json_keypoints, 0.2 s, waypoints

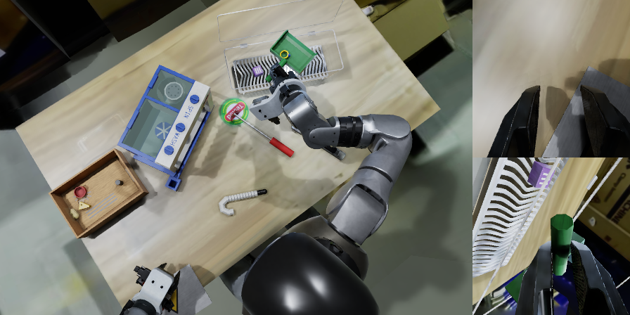R 285 -313 107, 65 -45 -61, 72 11 68, 13. L 176 183 30, 12 -60 -79, -98 -19 0, 31. Camera 149 -13 835, 10 -12 -99, -76 -65 0
{"right": {"points": [207.2, -259.0, 180.3, 273.3, -314.7, 95.5, 297.0, -311.1, 117.8]}, "left": {"points": [161.6, 255.5, 124.0, 151.2, 178.0, 29.5, 201.2, 187.9, 29.6]}}

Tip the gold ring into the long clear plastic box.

{"right": {"points": [207.5, -258.5, 182.7, 279.2, -314.2, 103.6, 293.4, -311.8, 117.4]}, "left": {"points": [161.7, 255.5, 124.1, 150.7, 177.9, 29.5, 202.0, 188.1, 29.7]}}
